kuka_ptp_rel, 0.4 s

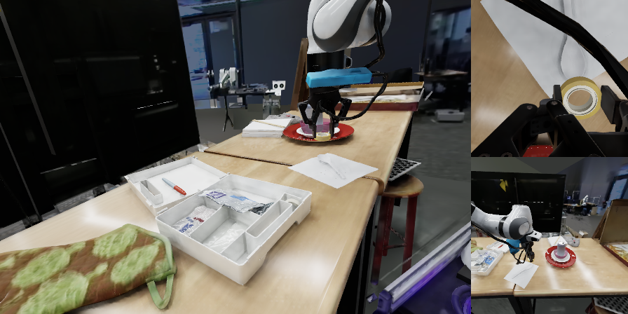R joints -2 -19 7 -152 0 135 40, 406 31 82, 2 -2 -100, 58 81 0, 44. Camera -55 579 286, 82 -46 -35, -52 -85 -10

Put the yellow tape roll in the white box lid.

PTP_REL {A1 1.55, A2 3.25, A3 3.96, A4 4.07, A5 0.28, A6 -1.11, A7 8.17}
GRIP(4.2)
